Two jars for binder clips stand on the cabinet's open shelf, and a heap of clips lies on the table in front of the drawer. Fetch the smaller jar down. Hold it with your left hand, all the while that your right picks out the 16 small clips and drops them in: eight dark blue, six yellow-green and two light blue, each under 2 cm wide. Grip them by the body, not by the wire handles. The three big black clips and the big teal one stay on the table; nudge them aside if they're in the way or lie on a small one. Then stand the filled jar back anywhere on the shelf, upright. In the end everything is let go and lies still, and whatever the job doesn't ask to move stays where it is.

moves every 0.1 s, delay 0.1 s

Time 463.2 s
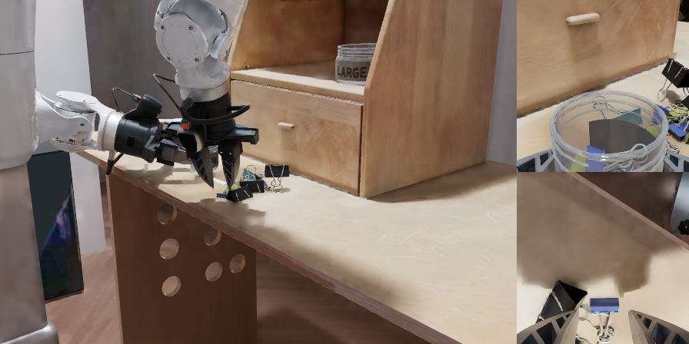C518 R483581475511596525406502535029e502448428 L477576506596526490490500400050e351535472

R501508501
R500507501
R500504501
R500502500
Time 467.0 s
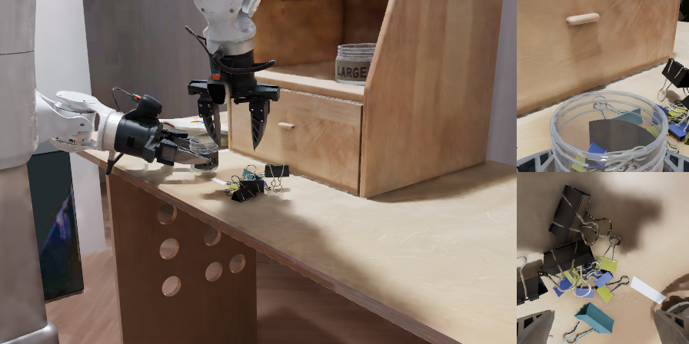C518 R491568484504597525402499519059e507446416 L477576506596526490490500400050e351535472

R512509482502490499500
R507509491501495500500
R503505497
R502502498
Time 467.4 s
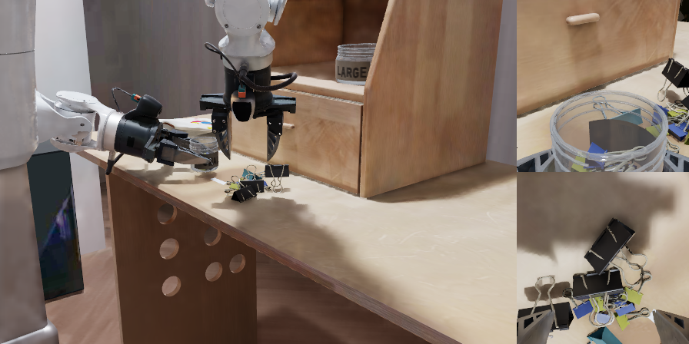C518 R495571479502596527400500509059e509446410 L477576506596526490490500400050e351535472

hold
hold
R502503501500498501493
R503505502501495503493
R503505501500496503500
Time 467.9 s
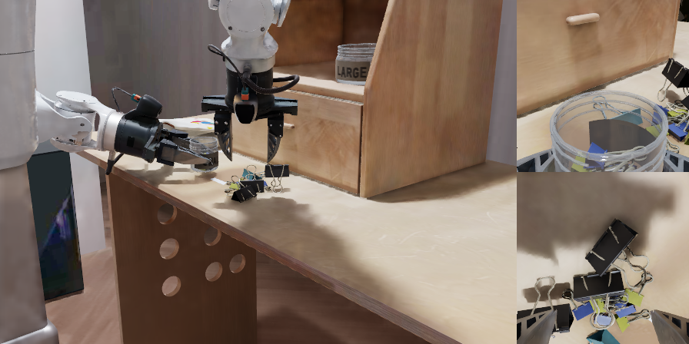C518 R495572480499596528400497505053e509447410 L477576506596526490490500400050e351535472

R503506500
R501507501
R500506501
R500506501
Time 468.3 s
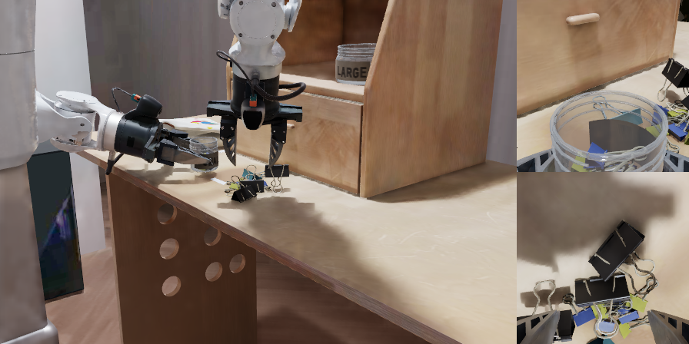C518 R496574480497596528400496504052e509449411 L477576506596526490490500400050e351535472

R499506502
R499506502
R500506502
R500506503
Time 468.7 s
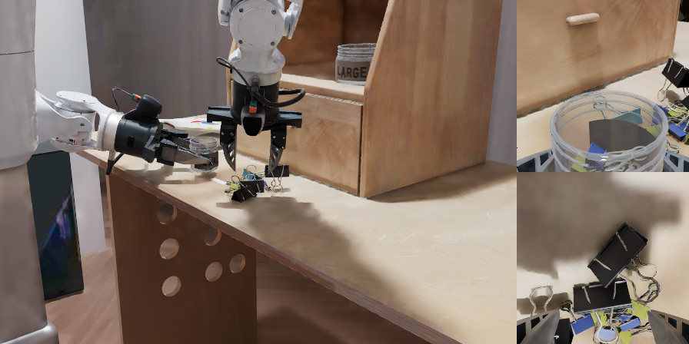C518 R496577480497596528400496504052e510451412 L477576506596526490490500400050e351535472

R499506502
R500506503
R500506503
R500505503
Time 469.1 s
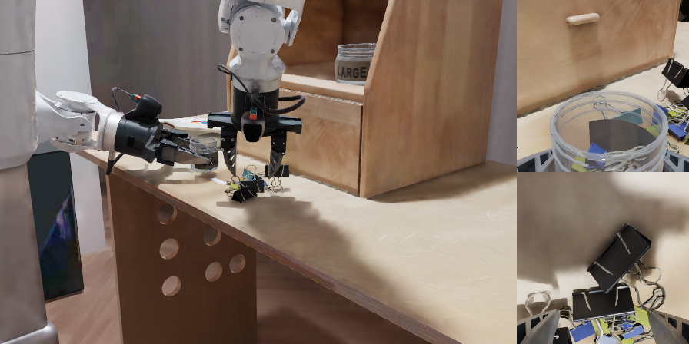C518 R496579481497596528400496504052e510453414 L477576506596526490490500400050e351535472

R499505502
R499506503
R500506503
R500503502
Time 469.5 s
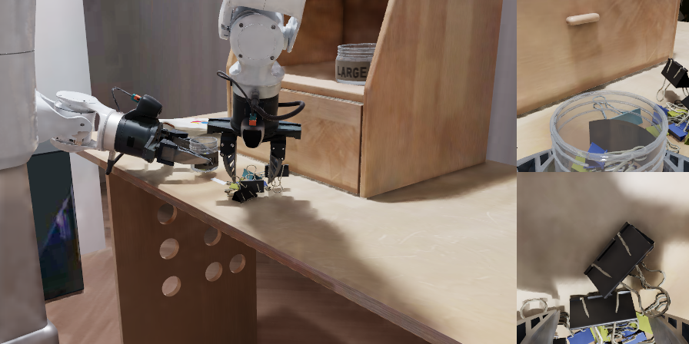C518 R496582482497596528400496504052e510454415 L477576506596526490490500400050e351535472

hold
hold
hold
R499500501500500500482
R500500500500500500482
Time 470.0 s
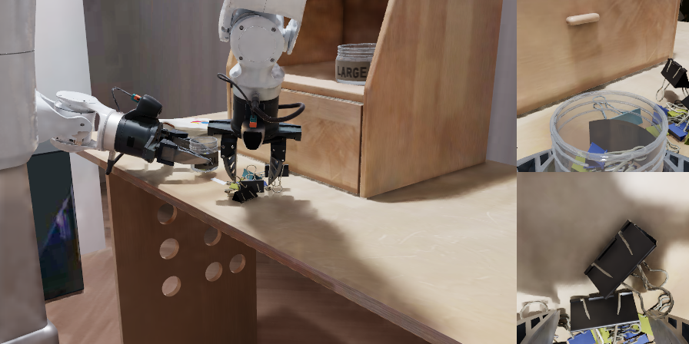C518 R495582482497596528400496504044e510455415 L477576506596526490490500400050e351535472

R500500500500500500490
R500500500500500500494
R500500500500500500494
R500500500500500500494
R502498496500500500504
R504496492
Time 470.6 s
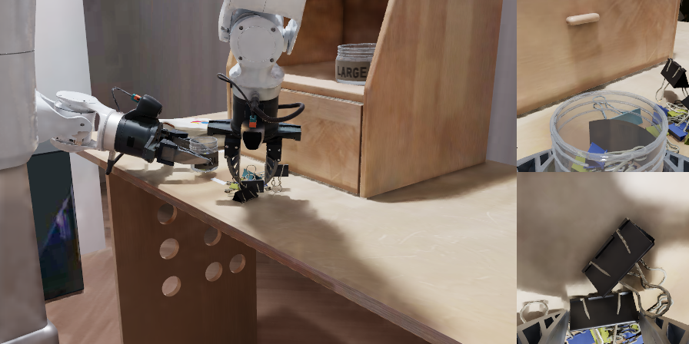C518 R495582482497596528400496504040e510454414 L477576506596526490490500400050e351535472

R509497483
R512498476
R512500476
R509501481
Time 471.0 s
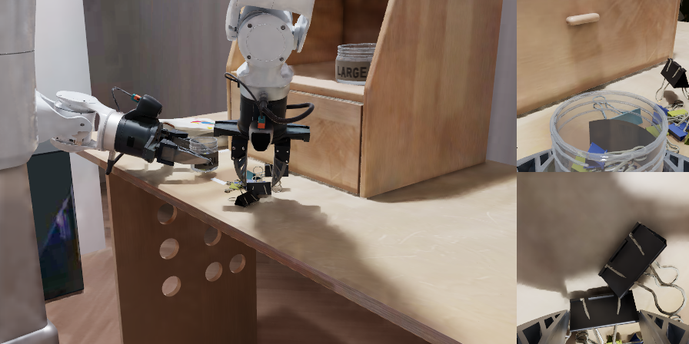C518 R500581474497596528400496504040e511452409 L477576506596526490490500400050e351535472

R505502490
R502503495
R500502499
R501502499
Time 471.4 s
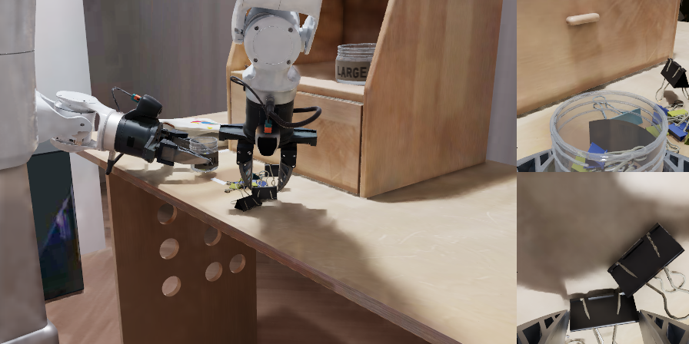C518 R501581471497596528400496504040e511452407 L477576506596526490490500400050e351535472

R501501499
hold
hold
hold
R500500499500500500514
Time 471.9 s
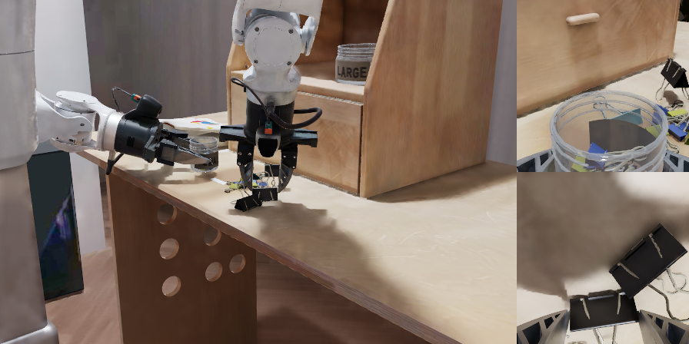C518 R501582471498596528400496504040e511452407 L477576506596526490490500400050e351535472

R500500500500500500509
hold
hold
hold
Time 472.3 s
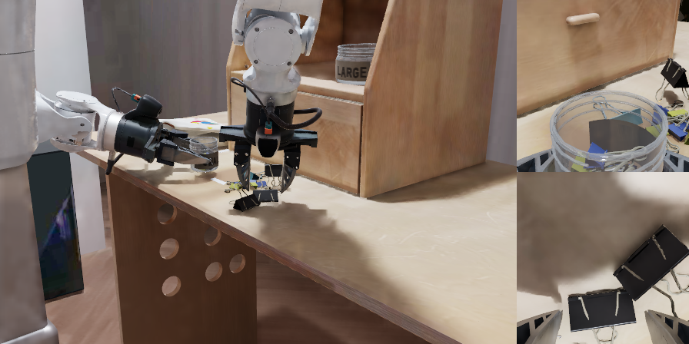C518 R501582471497596528400496504049e511451406 L477576506596526490490500400050e351535472

hold
R500487496
R501473493
R498469509495505500500
R495472526490511501500
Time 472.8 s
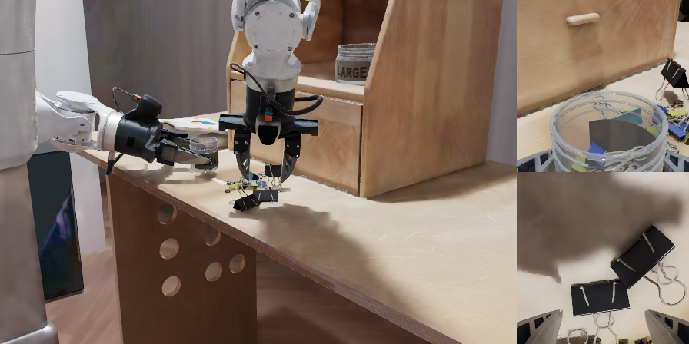C518 R500574470498597523400495509049e509448408 L477576506596526490490500400050e351535472

R491481549488513501500
R491491558485516501500
R491507550488512501500
R495518538493508500500e486528542
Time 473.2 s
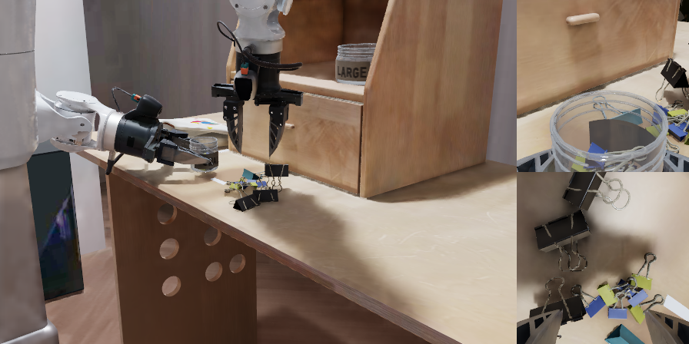C518 R496571489498600504404497529049e504448425 L477576506596526490490500400050e351535472

R498520516496505500500e494524521
R498515506
R501508500
R500503500
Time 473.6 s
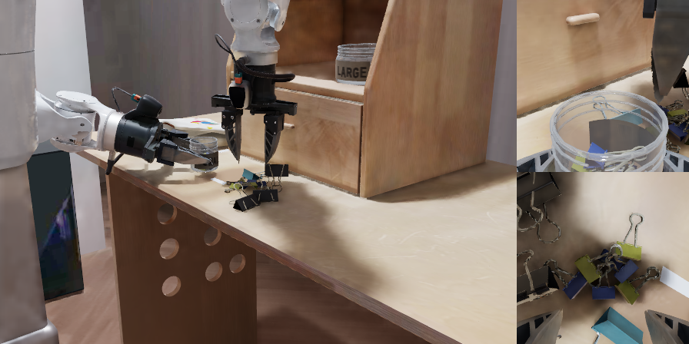C518 R496577493498600501406498534049e501455433 L477576506596526490490500400050e351535472

hold
hold
R501503500501500504474
R501505500503500508474
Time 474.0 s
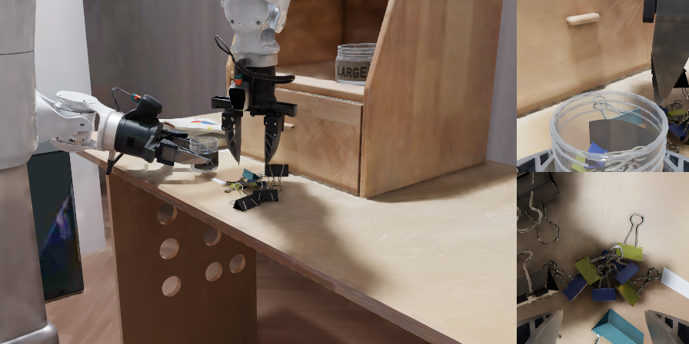C518 R495577494496600502406495533037e502456433 L477576506596526490490500400050e351535472

R503506499502501506486
R501507500501501504500
R499506501501500503500
R500506500
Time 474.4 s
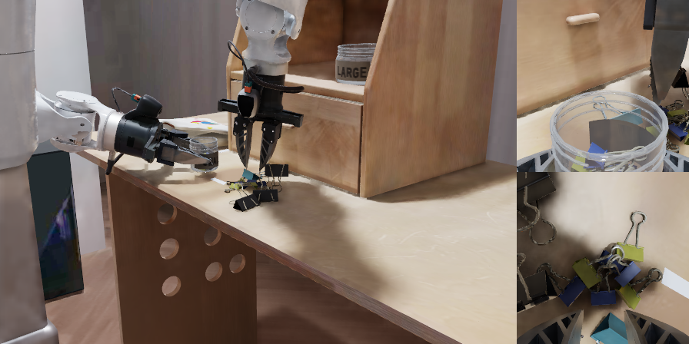C518 R496580494489599504407488534023e503459431 L477576506596526490490500400050e351535472

R499506500
R499506500
R498506500
R499507500e496501506
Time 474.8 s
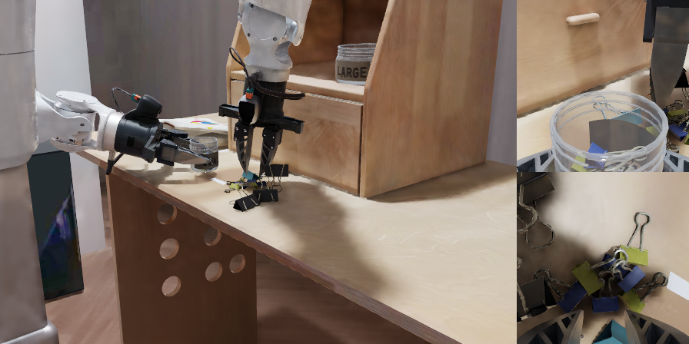C518 R496582494488599504407487534023e503461431 L477576506596526490490500400050e351535472

R499507500e496500507
R501503500
hold
hold
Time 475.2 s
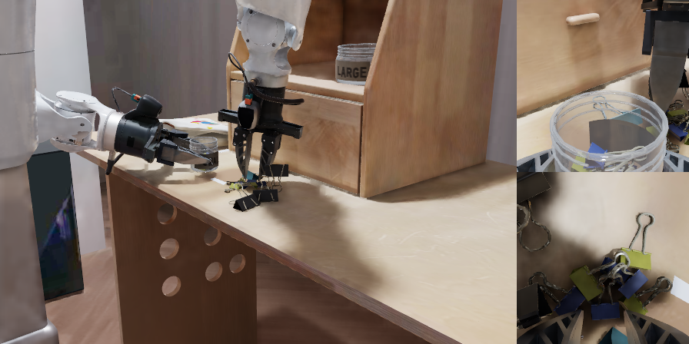C518 R496584494488599504407488533023e502461433 L477576506596526490490500400050e351535472

hold
R500500500500501500487
R500500500500501500487
R501500499500500500493
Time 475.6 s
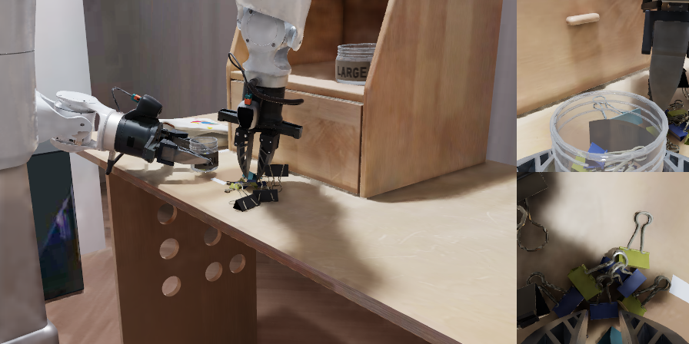C518 R496584494488599504407487534016e502461433 L477576506596526490490500400050e351535472

R500500499500500500495
R500500499500500500495
R501500500500500500495
R502492500500500500505
R502484499
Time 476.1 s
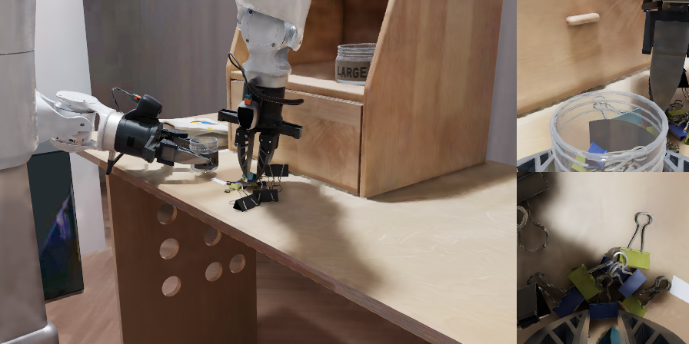C518 R496583493488599504407487534016e503459432 L477576506596526490490500400050e351535472

R503465500500504499500
R504450500499506499500
R489454513499513497500
R473465523498520495500
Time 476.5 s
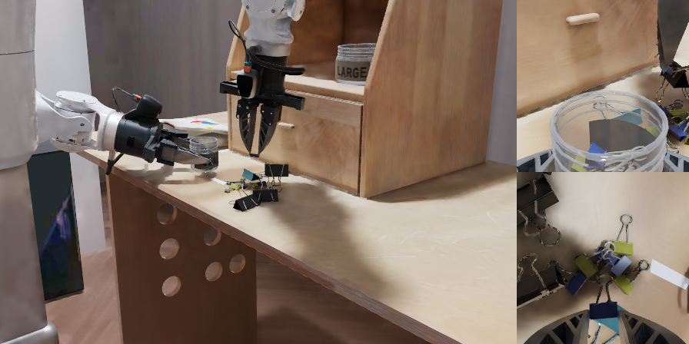C518 R496567494491599504412490547016e500450432 L477576506596526490490500400050e351535472

R458482528497520495500
R458493532497521494500
R464502526497516496500
R471505522499512497500e486515520
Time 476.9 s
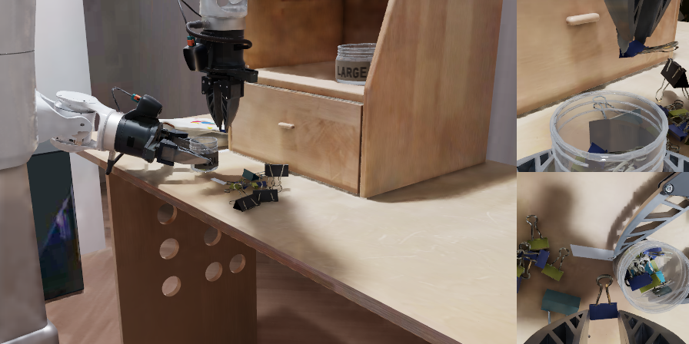C518 R479563505498600500429498571016e491446441 L477576506596526490490500400050e351535472

R485507512500507498500e496514510
R490507505
R499505501
R499502501
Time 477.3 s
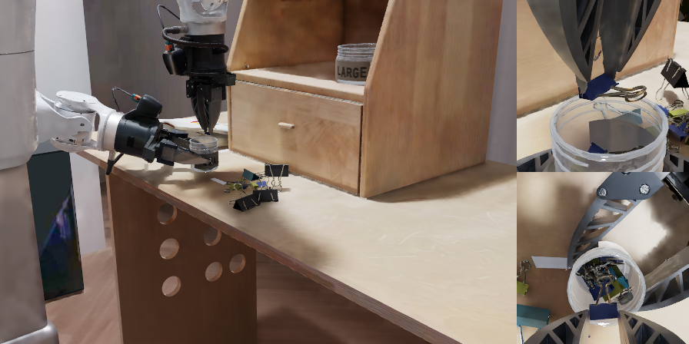C518 R476566508500600500434500575016e488449445 L477576506596526490490500400050e351535472

hold
hold
hold
R500497500500500500514
R501494499500501500511
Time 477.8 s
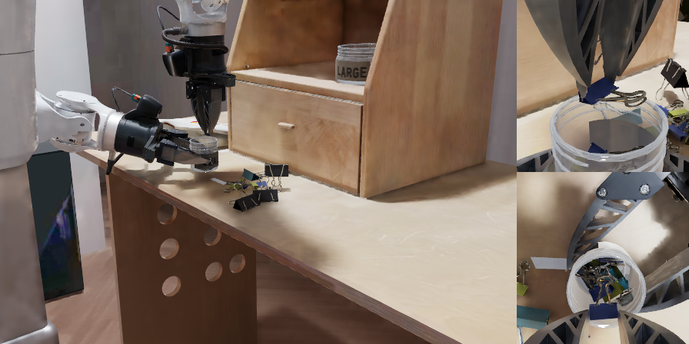C518 R476566508500600500434500575020e490448444 L477576506596526490490500400050e351535472

R516495483502510501506
R531499468504519502500
R537506458503523503500
R533511458503524503500
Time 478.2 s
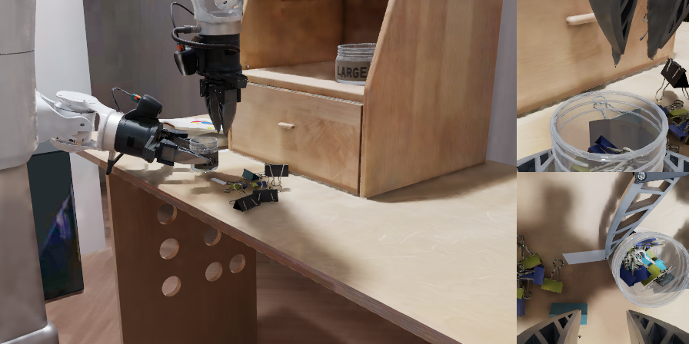C518 R486565498498600505453494588026e496446435 L477576506596526490490500400050e351535472

R528512465503521502500e527507462
R523511470503517502500e522509466
R511511482502511502500
R505510490500505501500
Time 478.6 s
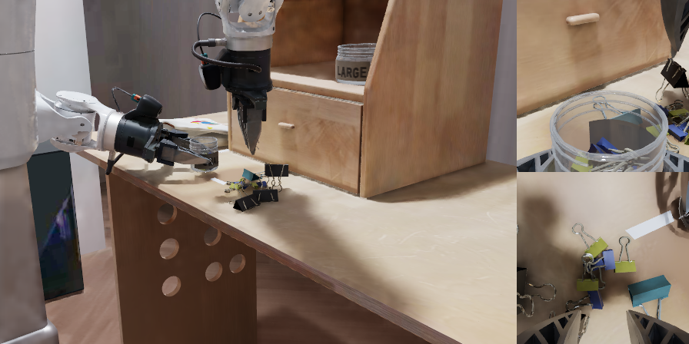C518 R497570487499599510477490597026e505448423 L477576506596526490490500400050e351535472

R500506497
R500502499
R500500500
hold
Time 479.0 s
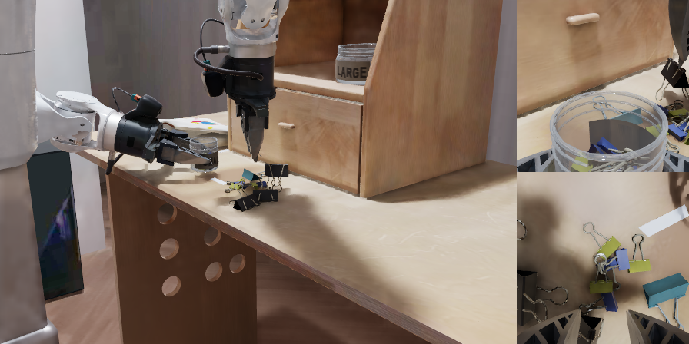C518 R496571486498599510478490597026e505449423 L477576506596526490490500400050e351535472

R500503501497498500500
R500505502494495499500
R500507502496496499500
R500507502498498499500
R499506500
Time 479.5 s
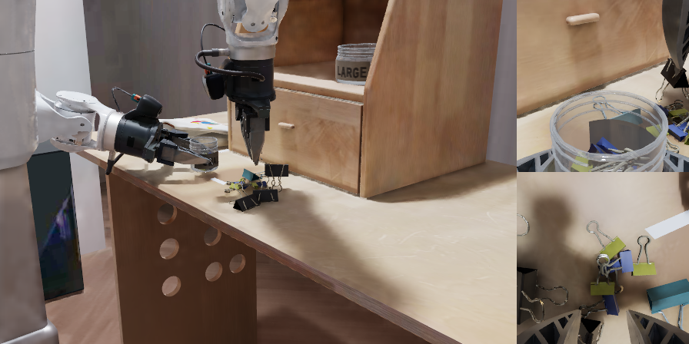C518 R497574487499600504474495596026e504450426 L477576506596526490490500400050e351535472

R499506500
R500507500
R500507500
R500507500
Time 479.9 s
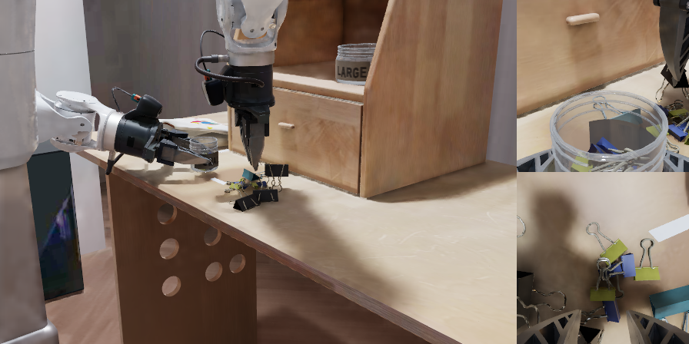C518 R496576487499600504473496596026e504452428 L477576506596526490490500400050e351535472

R500507500
R500507500
R500507500
R500507500
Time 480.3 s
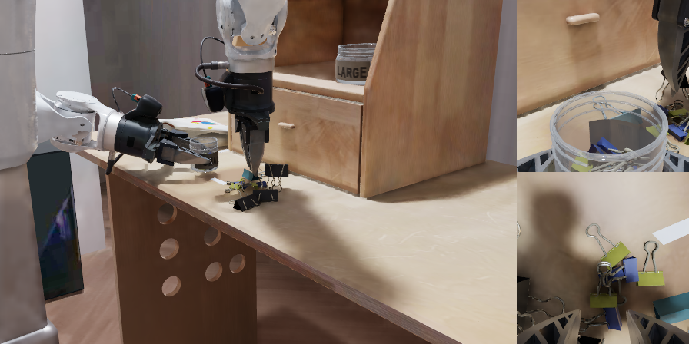C518 R496579487499600504473496596026e504454429 L477576506596526490490500400050e351535472

R500506500
R500507500
R500507500
R500507500
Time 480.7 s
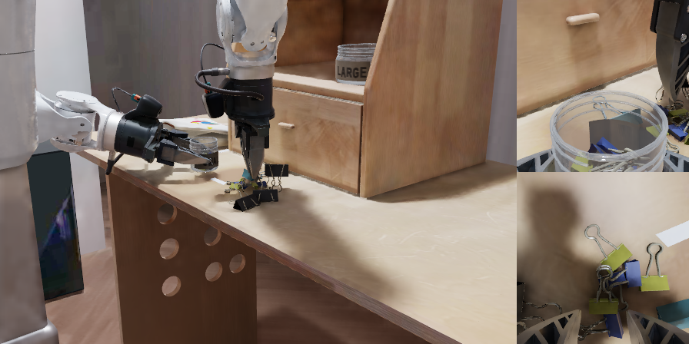C518 R496581487499600504473496596026e504456430 L477576506596526490490500400050e351535472

R501507500
R500507500
R500506500
R500503500
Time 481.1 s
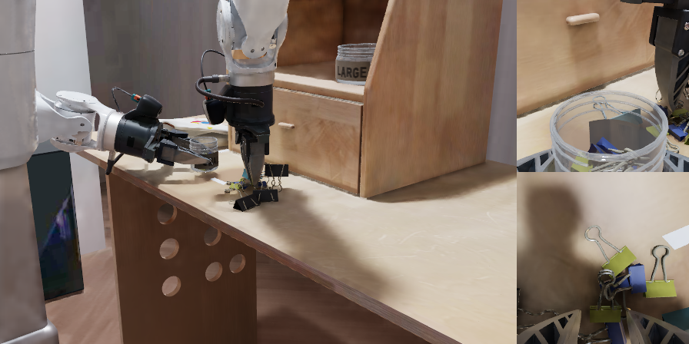C518 R496584487499600504473496596026e503457430 L477576506596526490490500400050e351535472

hold
hold
hold
R500501500500499500486
R500501500500499500486
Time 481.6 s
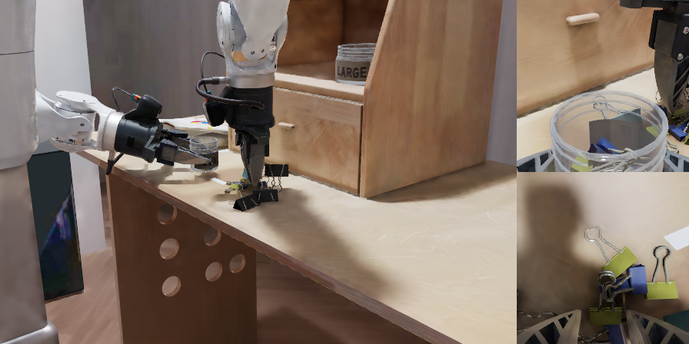C518 R497584487499600504473496596020e503458430 L477576506596526490490500400050e351535472

R500500500500500500492
R500500500500500500495
R500500500500500500495
R500500500500500500495
R502491500500500500505
R505482500
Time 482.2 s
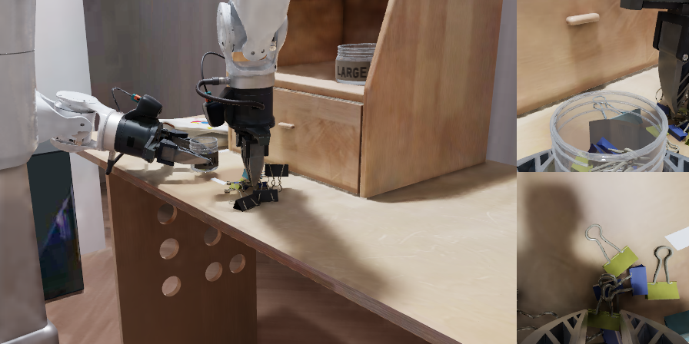C518 R497583487499600504472496596018e503456430 L477576506596526490490500400050e351535472

R503462502
R499447503500499500500
R483454518500497500500
R470468531499496499500e489492515
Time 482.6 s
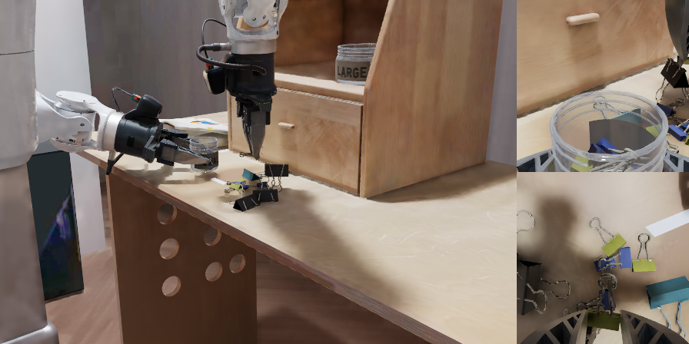C518 R495567489499600502472498596018e502449429 L477576506596526490490500400050e351535472

R460485539499495499500e485507527
R457495542500496501500
R463503533499496501500
R473505527
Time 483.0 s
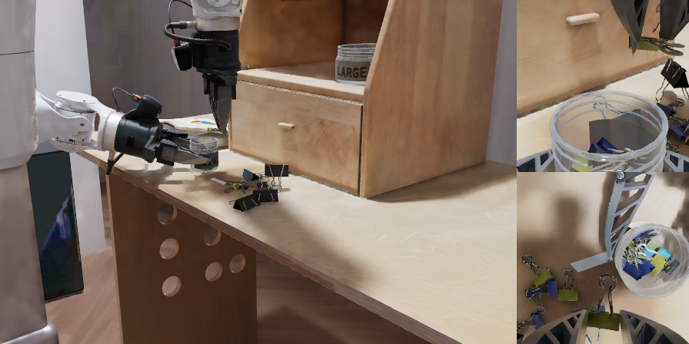C518 R479563504500600500465499594018e496450438 L477576506596526490490500400050e351535472

R486507514
R495507505
R500504501
R500502500
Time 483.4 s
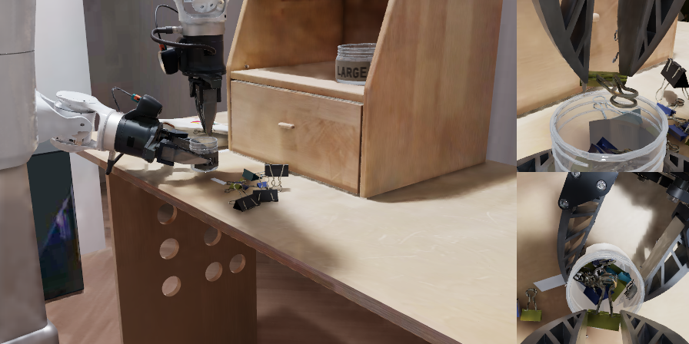C518 R476566507499600500465500594018e493453443 L477576506596526490490500400050e351535472

hold
hold
R502496499500499499514
R502492498500499499510
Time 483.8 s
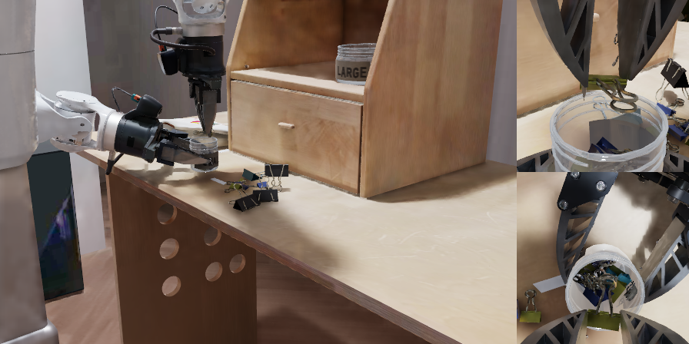C518 R476566507500600500464500593022e494453442 L477576506596526490490500400050e351535472

R521501483500497500505
R540511468501494501500
R540523467500495500500
R525530475500495501500
